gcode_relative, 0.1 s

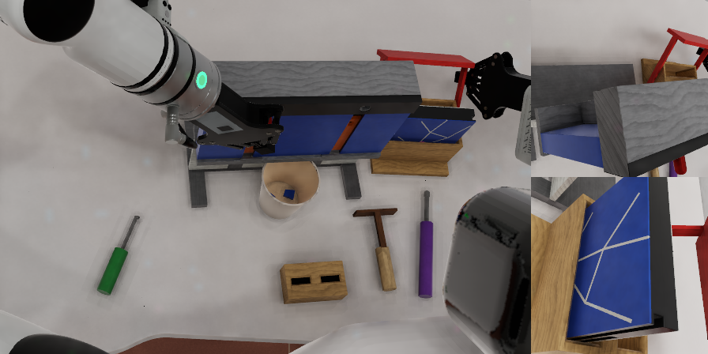R 481 -265 70, 62 41 -66, 73 1 69, 0. L 302 61 226, 6 -59 -80, -12 -80 59, 0. Camera -2 201 860, 38 -20 -90, -8 -98 18

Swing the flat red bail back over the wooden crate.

T1 G91 G1 X-6.3 Y0.5 Z6.0 A-1.2 B-0.8 C2.7 S0.0
T2 G91 G1 X-0.6 Y0.1 Z-0.5 A2.8 B-1.9 C-1.9 S0.0
